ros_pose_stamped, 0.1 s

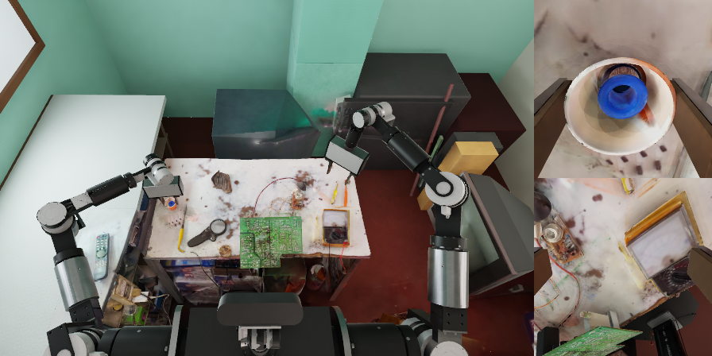R 595 -302 231, -6 4 -100, -63 -78 0, 74. L 592 384 38, -1 0 -100, 10 -99 0, 48. Camera -83 3 1212, 56 -3 -83, -1 -100 2
right_pose: {position: {x: 0.5955, y: -0.3022, z: 0.2306}, orientation: {x: -0.942, y: 0.334, z: 0.035, w: 0.011}}
right_gripper: {position: 0.0736}
left_pose: {position: {x: 0.5918, y: 0.3840, z: 0.0385}, orientation: {x: -0.999, y: -0.051, z: 0.003, w: 0.002}}
left_gripper: {position: 0.0482}

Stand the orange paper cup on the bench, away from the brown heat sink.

right_pose: {position: {x: 0.5955, y: -0.3022, z: 0.2303}, orientation: {x: -0.942, y: 0.334, z: 0.035, w: 0.011}}
right_gripper: {position: 0.0740}
left_pose: {position: {x: 0.5898, y: 0.3841, z: 0.0455}, orientation: {x: -0.999, y: -0.051, z: 0.003, w: 0.002}}
left_gripper: {position: 0.0405}
